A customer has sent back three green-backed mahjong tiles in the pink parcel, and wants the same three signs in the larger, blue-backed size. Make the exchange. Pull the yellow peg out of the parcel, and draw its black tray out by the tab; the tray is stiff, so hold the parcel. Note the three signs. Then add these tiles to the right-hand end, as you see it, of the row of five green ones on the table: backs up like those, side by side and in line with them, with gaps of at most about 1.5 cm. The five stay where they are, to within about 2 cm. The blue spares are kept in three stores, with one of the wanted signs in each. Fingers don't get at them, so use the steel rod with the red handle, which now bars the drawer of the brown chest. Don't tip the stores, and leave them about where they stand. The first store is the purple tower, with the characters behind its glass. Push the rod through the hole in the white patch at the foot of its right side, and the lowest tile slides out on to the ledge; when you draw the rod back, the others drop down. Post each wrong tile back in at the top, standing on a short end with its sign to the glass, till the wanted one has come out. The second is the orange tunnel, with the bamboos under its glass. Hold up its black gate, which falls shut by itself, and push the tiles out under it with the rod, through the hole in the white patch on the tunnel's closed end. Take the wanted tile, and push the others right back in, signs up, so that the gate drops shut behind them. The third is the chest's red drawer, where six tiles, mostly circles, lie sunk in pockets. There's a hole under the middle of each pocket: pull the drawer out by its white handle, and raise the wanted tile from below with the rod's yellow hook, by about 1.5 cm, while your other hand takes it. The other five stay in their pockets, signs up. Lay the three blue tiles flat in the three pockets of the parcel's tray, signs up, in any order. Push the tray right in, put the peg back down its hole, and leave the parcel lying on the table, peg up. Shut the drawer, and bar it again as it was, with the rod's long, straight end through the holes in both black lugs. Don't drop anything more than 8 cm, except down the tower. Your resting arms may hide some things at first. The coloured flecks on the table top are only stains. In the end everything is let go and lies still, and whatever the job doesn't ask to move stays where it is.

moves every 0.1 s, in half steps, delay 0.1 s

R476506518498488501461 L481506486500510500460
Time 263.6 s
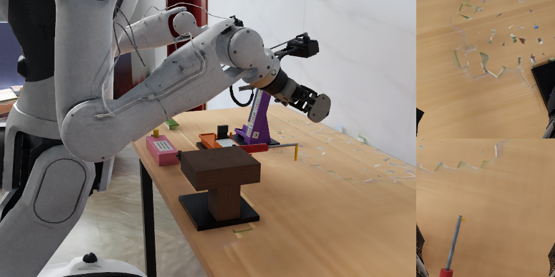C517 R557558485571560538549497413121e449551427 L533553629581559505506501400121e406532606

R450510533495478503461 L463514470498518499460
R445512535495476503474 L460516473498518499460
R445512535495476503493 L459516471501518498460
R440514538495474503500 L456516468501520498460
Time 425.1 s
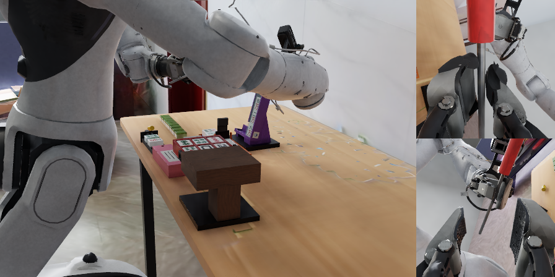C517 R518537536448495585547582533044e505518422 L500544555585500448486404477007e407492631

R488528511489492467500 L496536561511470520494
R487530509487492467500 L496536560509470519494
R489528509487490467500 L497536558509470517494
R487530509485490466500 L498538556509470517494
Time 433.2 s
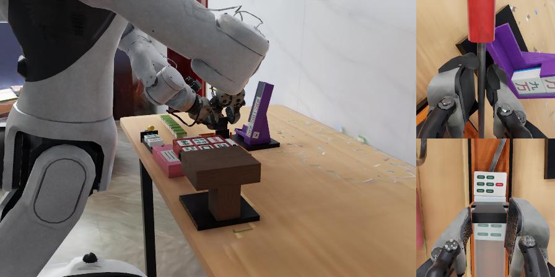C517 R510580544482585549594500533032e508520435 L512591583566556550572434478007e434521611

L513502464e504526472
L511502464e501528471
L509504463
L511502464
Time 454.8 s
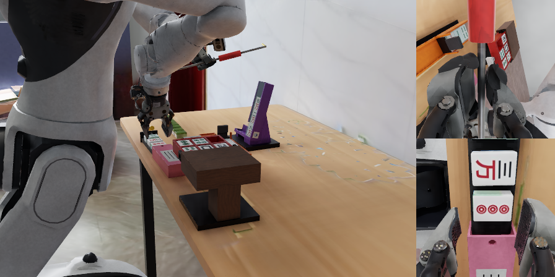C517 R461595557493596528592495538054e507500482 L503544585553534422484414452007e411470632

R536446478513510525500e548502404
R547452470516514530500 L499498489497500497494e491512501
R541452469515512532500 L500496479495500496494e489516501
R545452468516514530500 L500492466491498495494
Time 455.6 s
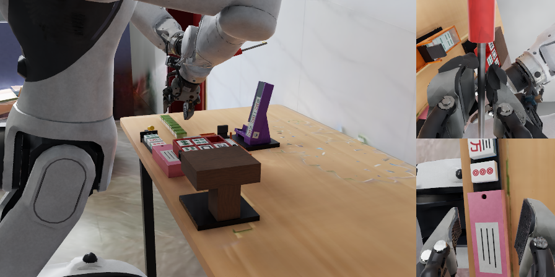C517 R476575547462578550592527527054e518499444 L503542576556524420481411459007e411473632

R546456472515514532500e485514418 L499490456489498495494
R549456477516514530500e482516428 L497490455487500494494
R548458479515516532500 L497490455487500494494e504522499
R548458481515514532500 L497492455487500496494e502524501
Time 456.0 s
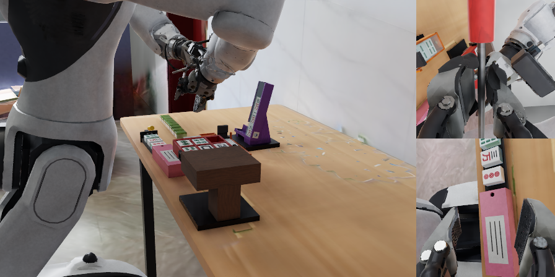C517 R483566542452564560587543524054e516500430 L504540569558516420478409465007e413475632

R547460483516514530500 L498490458487498496494
R546460485516514530500 L499490456487498494494
R546460487515514532500 L497490455487500494494
R547460489515514532500 L497490455489500495494
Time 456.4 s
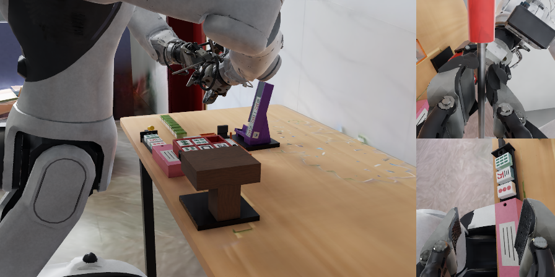C517 R492556538444540572575562523054e513501421 L504538560560506420474407474007e415479632

R547462491516514530500 L499490456489498495494
R546464493516514530500 L497490455487498494494
R544464495515512532500 L497490455487500494494e510532495
R545464497513512531500e489528496 L497490455487500494494e508534494
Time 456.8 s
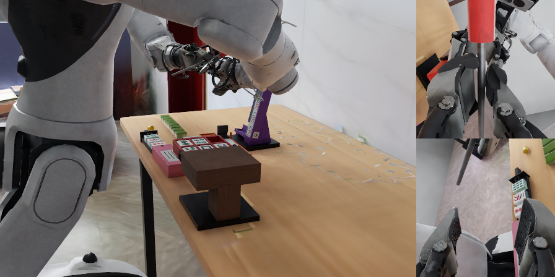C517 R500546537444517581561575526054e511504418 L504537551561497421471406481007e419483631

R544466499514512529500e486532498 L498490458487498494494
R542462500518514531500 L497490455487498496494
R542464500515514532500 L499490456487500496494
R523480501509506519500 L498494472492500498494
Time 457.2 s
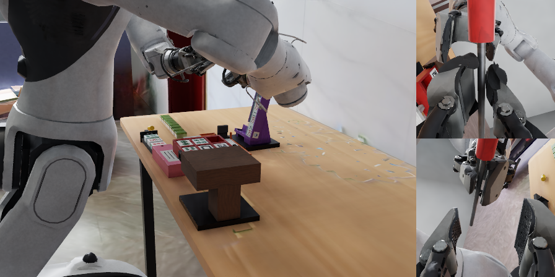C517 R509538536450496587545584530054e509508417 L504535543562488422467406489007e422489630

R520484502508504515500e489526503 L498494479495500496494
R524476503511506520500e485532502 L499492475493498496494
R527476502511510520500 L498492472493500496494e500528492
R515488500505506510500 L497496482e493522496
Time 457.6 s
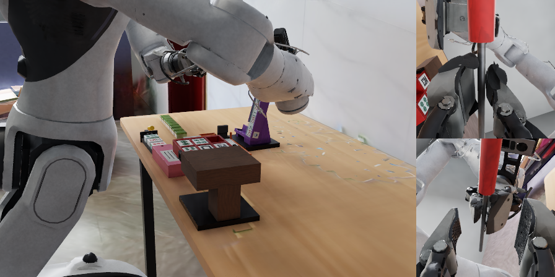C517 R514533537456483588535587534054e507512418 L504534538562483423465407493007e425493629

R513490500504504507500 L500496487496500499494
R515486500505504510500e487522500 L500496487494500498494
R513488500505504510500e485528502 L498494487
R512488502505504510500 L499496489497500497494
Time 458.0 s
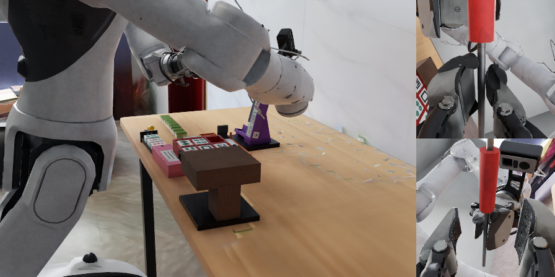C517 R516531537459478589531588536054e506515418 L504533535562480424464407496007e424496628

R512490502505502510500 L499494489
R510490501506502508500 L499496489496498499494
R510490501504504507500e487520502 L499496489e493518496
R508492500503502505500e485522500 L497496489e490516497
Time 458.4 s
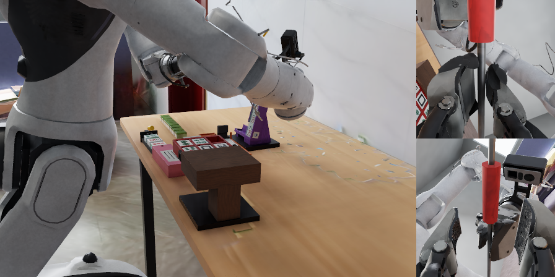C517 R519529537463472589525589538054e504517418 L504533533562478425463407497007e425498627

R502496501 L499496496
hold
hold
hold
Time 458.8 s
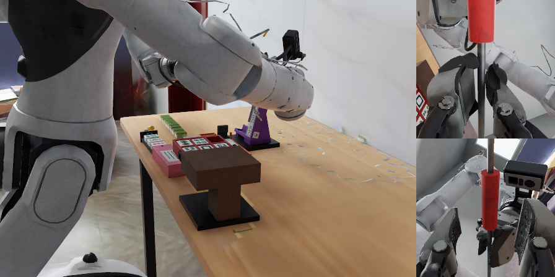C517 R519528537464471589524589539054e502520418 L504533532562477425463407498007e424499627

hold
R495496511500500500483
R490494520500500500483
R485492521500500500489
R490494512
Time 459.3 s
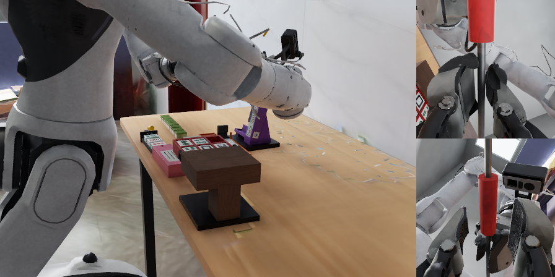C517 R518528539465471589524589539038e502520419 L504532532562477425463407498007e424499627

R493496510e490516505
R492498512e489520509
R492494512
R492494512
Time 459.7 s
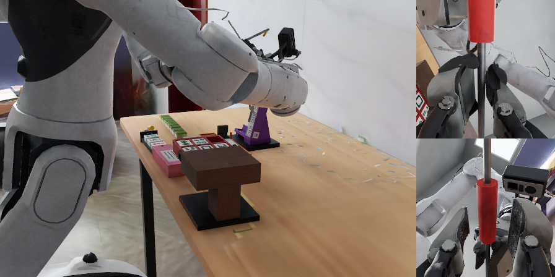C517 R517527541465471589524589539037e501523420 L504532532562477425463407498007e424499627

R492494512
R493494510
R496496505
R497498503e495508503
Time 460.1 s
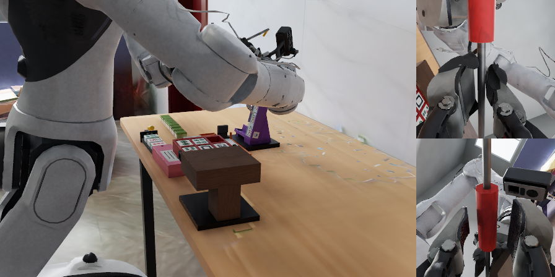C517 R516527543465471589524589539037e501523421 L504532532562477425463407498007e424499627

Re495508503
hold
hold
hold
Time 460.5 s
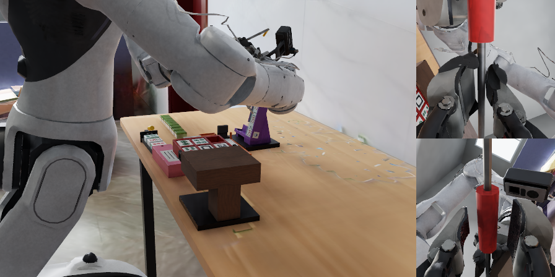C517 R516526544465471589524589539037e501524422 L504532532562477425463407498007e424499627

R498500499499498502463
R498500499499498502463
R502498501500500500477
R502500501500502500483
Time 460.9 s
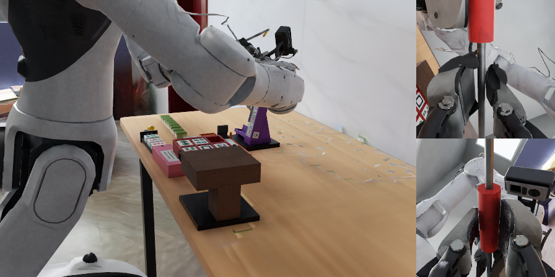C517 R515526543464471589523589539019e501524422 L504532532562477425463407498007e424499627

R502500501500502500483
R502500499500500500483
hold
hold
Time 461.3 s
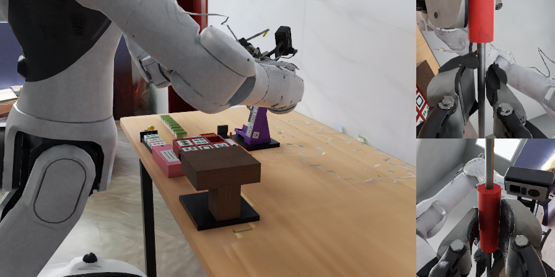C517 R515526544464471589523589539019e501524422 L504532532562477425463407498007e424499627

hold
hold
L500500500499500498518
L499500502499500498518
L501502502500500500514
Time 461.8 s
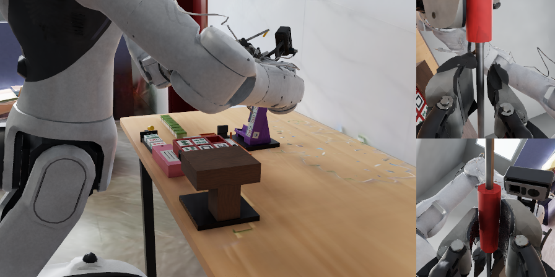C517 R515526543464471589523589539019e501524422 L503532532562476425462407498015e424500627

L501504502
L501502502
L503502503
L503502503
L493506529
L483510555
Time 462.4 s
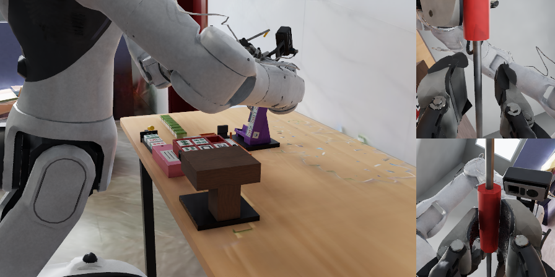C517 R516526543464471589523589539018e501524421 L503532533561475425462408499023e424499627

R516510490494502500490 L483524549511502497500
R533522481485504500490 L485530527521506494500
R544528474482504499490 L488534505527510487500
R544528472482504499490 L490540493532512485500
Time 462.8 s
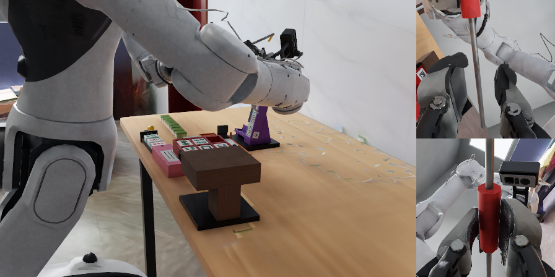C517 R520529541465477591524592532018e501522420 L499536539557480420458410492023e420496629

R546528472482506499490 L491540487532512485500
R546528472482506499490e499494489 L493536488532512485500
R544528474482504499490e500496494 L491536487532512485500
R544528474484504499490 L491536487532514483500
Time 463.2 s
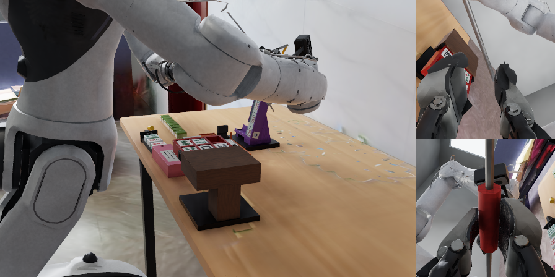C517 R528535536468490594525595519018e502520417 L496544536547494412446419477023e421496629

R544530472482506499490 L491536487532514485500
R546526472482506499490 L493536488532512485500
R544528472482504499490 L492536485532512483500
R544530474482504499490 L491534483530514484500
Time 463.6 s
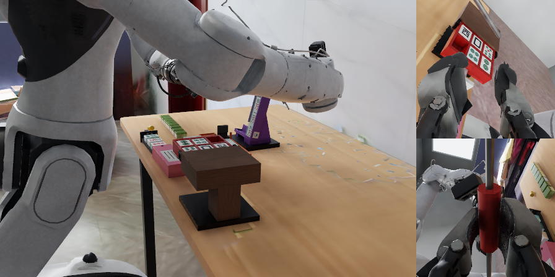C517 R537541530471502596526596506018e503517416 L493552533538511408434433465023e422495629

R546528472482504499490 L491532483530514484500
R544528472482504499490 L491534483532514485500
R544528474482504499490 L488534484532514485500
R541530475482504499490 L488534484530514484500
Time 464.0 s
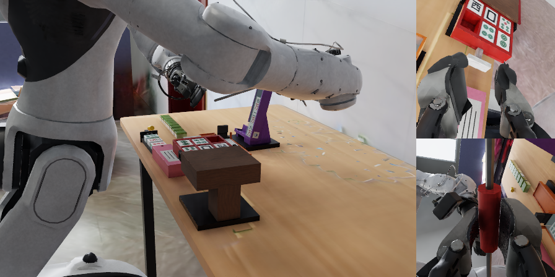C517 R546547524474515595526596492018e505515417 L491560529531529409423451459023e425494628

R539530476482504499490 L488534484530514484500
R535530475482504499490 L487536481532514485500
R532530476482504499490 L487536481532514485500
R532532476482504499490 L487534481530514484500
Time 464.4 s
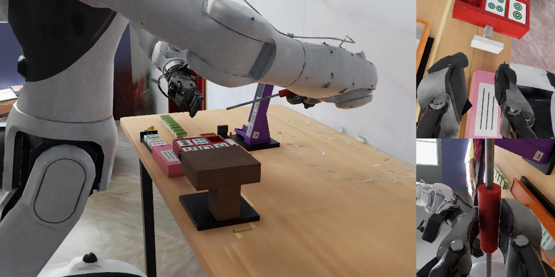C517 R554553519477528593526594478018e507513418 L489568526526547415414471458023e429493627

R530532478482504499490 L486534483530514484500
R528532477481504500490 L484534483532514485500
R524532478481504500490e503502509 L486534479529514486500
R523534480482504499490e503504509 L488534478527514487500
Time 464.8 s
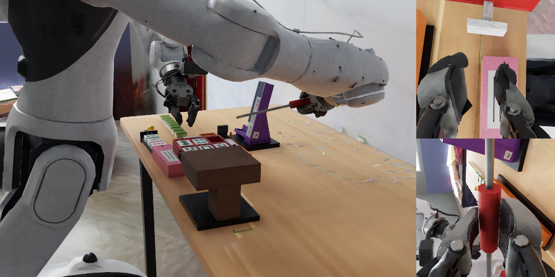C517 R559559515480539590526591466018e508511420 L486574523525561425408489461023e433493626

R520532481484504499490 L497540470519510491500
R517536478481504500490 L504544459510506495500
R515534479482504499490 L508540461
R515536479482504499490 L507530462
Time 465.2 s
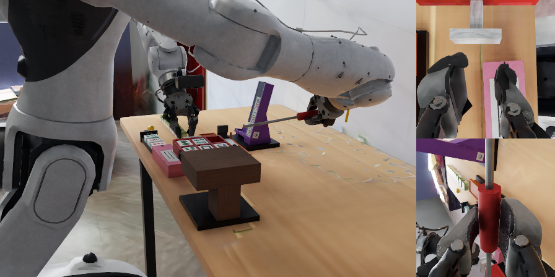C517 R564567510483553583525584452018e509511421 L486583515524569432405502468023e442498620

R515538479481504500490 L512514460
R515536479481504500490 L516504455
R512534481482504499490 L518500449
R512534481484504499490 L519500445
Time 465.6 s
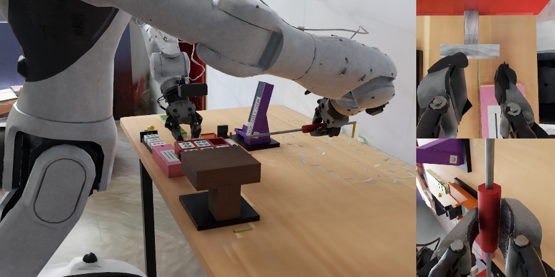C517 R566575505486563576523577440018e510510423 L489585506524570432405502468023e449502614

R503528484487502500490 L519502445
R497520489492502500490 L518502449
R496512493 L512500468e525502472
R492508493496500501490 L510500474e522500477
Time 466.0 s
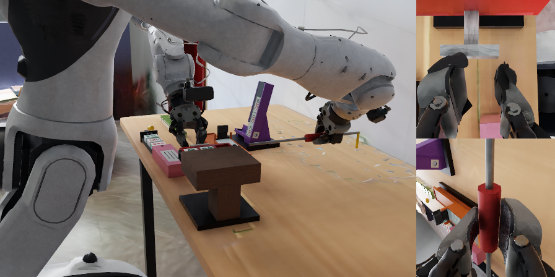C517 R568579502488569571522572434018e510510423 L492585496524570432405501468023e455505607

R487510494 L511502476
R487508496 L511502478
R489508495 L510502482
R491508495 L507502485
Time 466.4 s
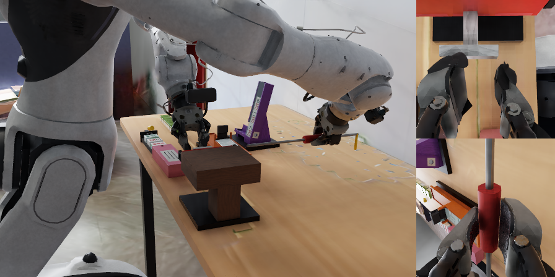C517 R566580501488570570522571433018e510510421 L493585491523570432405502469023e458506603

R492506498 L505502491
R490506497 L504502493
R487506496 L505502489
R485508495 L506502487
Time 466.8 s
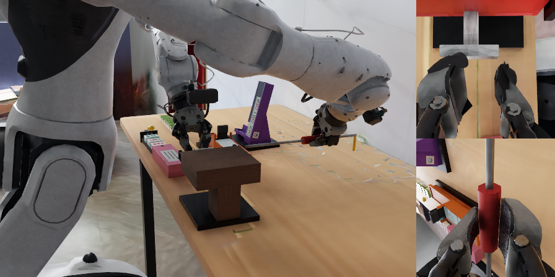C517 R565580501488570570522571433018e509510420 L494585489524570432405502469023e459507601

R485508495 L505502489
R489506496 L504502495
R494504498
R496504499
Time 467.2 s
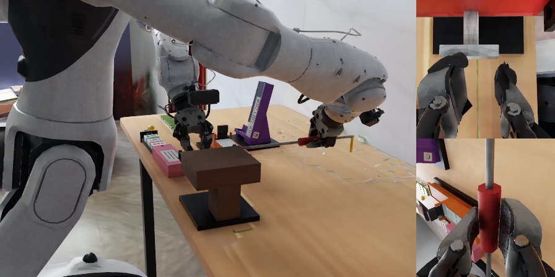C517 R563581500488570570523571433018e508510418 L495585487524569432405502469023e460507599

R496504499
R496504499
R496504499
R496504501
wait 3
R496502499 L501500498
R492500500501498498490
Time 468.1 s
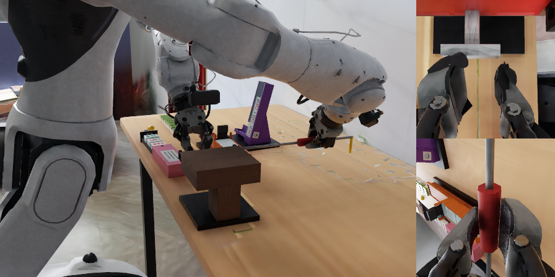C517 R563581500487570570522571433018e508510418 L495586487524570432405501468023e460507599

R489500496
R487500496 L501500498
R487502494
R487502494
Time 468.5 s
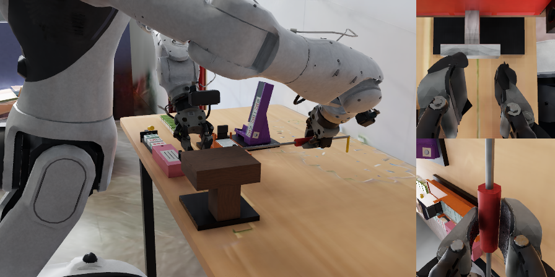C517 R560581500487570570523571433018e507510416 L495586487524570432405501468023e460507599

R487502494 L501500498
R489500496
R492500498
R500500500
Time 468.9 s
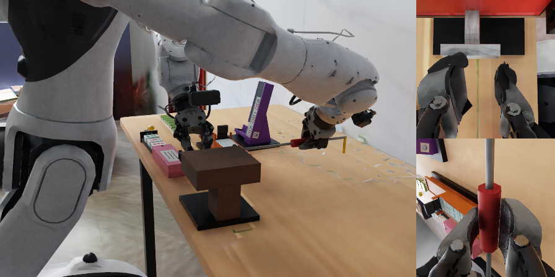C517 R558581499487570570524571433018e506509413 L495586487524570432405501468023e461507599

R500500500
L499498502
L499498504
hold
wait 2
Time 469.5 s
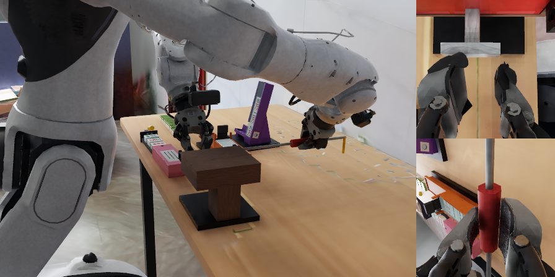C517 R558581499487570570524571433018e506509413 L495586487524570432405501468023e460507599

hold
R490500497
R479500494
R464500487
R453500483
R445500483
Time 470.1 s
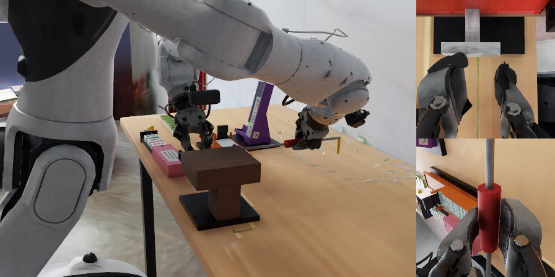C517 R553581497488570570523571433018e503509408 L495585487524570432405501468023e460507599

R443502482
R445502483
R449502482
R466500489
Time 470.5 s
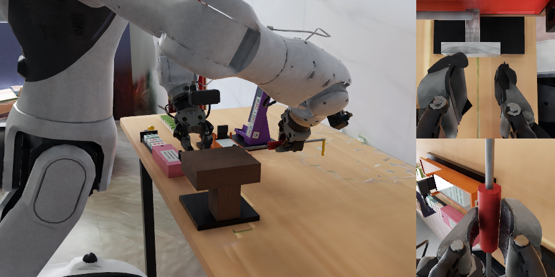C517 R543581494488570570524571433018e498507400 L495585487524570432405501468023e460507599

R471502491
R473500492
R474502490
R479502494
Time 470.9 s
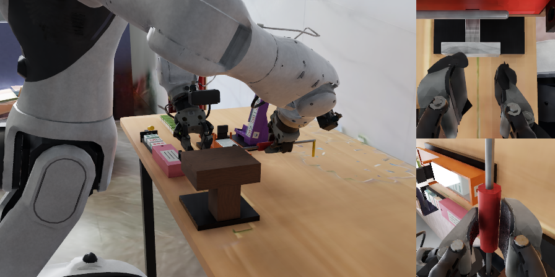C517 R537581492488570570524571433018e495505396 L495585487524570432405501468023e460507599

R483502495
R490500497
R490500497
R489500496
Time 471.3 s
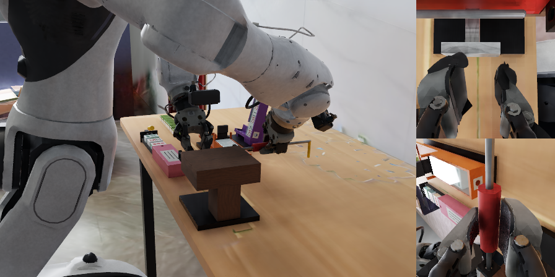C517 R534581491487570570524571433018e493504395 L495585487524570432405501468023e460507599

R487502496
R487502496e490506493
R490502497
hold
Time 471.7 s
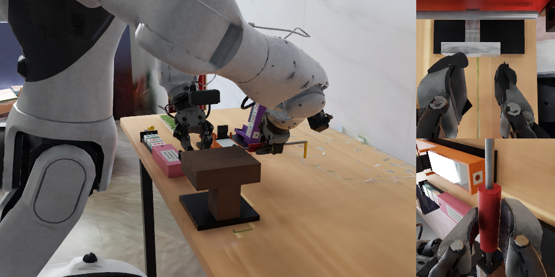C517 R532581490487570570523571433018e492504393 L495585487524570432405501468023e460507599

hold
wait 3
R496498499500500500507
R492498498
R491500495
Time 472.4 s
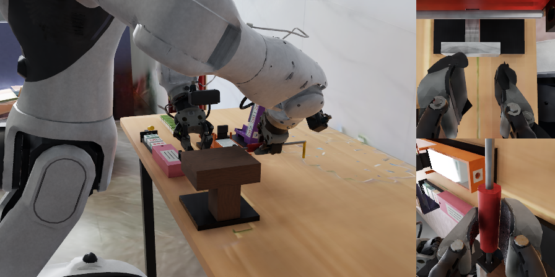C517 R531581490487570570524571433019e491504393 L495585487524570432405501468023e460507599

R489500495
R490500497
R490500499
R489502496
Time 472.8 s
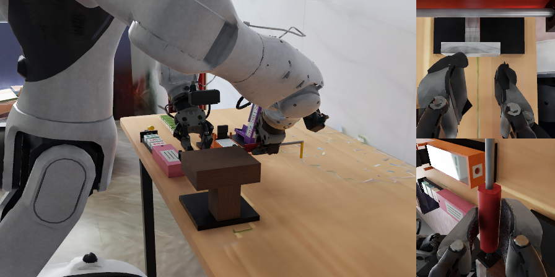C517 R529581489487570570524571433019e490503392 L495585487524570432405501468023e460507599

R489502496
R489502496
R487502496
R489502496
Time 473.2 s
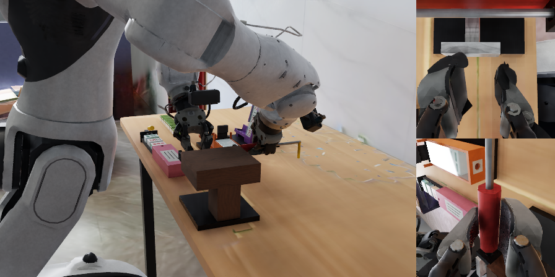C517 R527581489488570570524571433019e489503391 L495585487524570432405501468023e460507599

R492502500
hold
hold
hold
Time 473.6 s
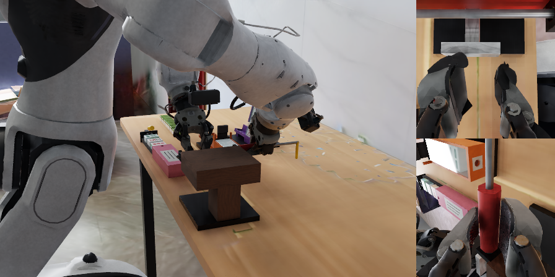C517 R526581488487570570524571433019e489502390 L495585487524570432405501468023e460507600

R498502499502500501540 L490494524500500500512
R498500499502500501540 L482490551500500500512
R510482480499500502540 L478492564502500501508
R520462462498500501533 L476494564
